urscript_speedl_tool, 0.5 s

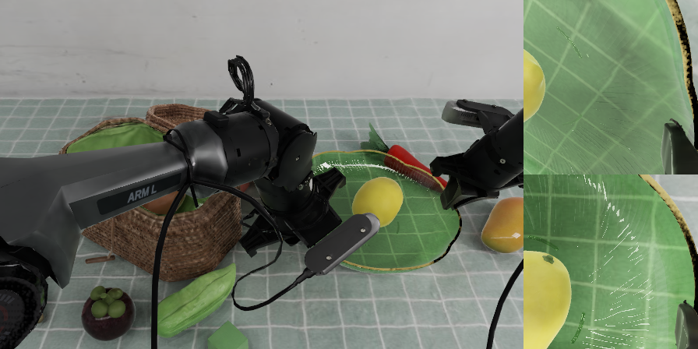R 279 449 448, -23 94 24, 97 22 8, 6. L 57 443 374, 21 93 30, -79 34 -50, 6. Camera 526, 1 67 74, 100 -1 0

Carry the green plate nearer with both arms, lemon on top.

speedl(in_tool([-0.089, -0.007, -0.019, 0.00, 0.00, -0.01]), a=5) # right
rq_move(255) # right
speedl(in_tool([0.077, 0.046, -0.023, 0.00, 0.01, 0.00]), a=5) # left
rq_move(255) # left
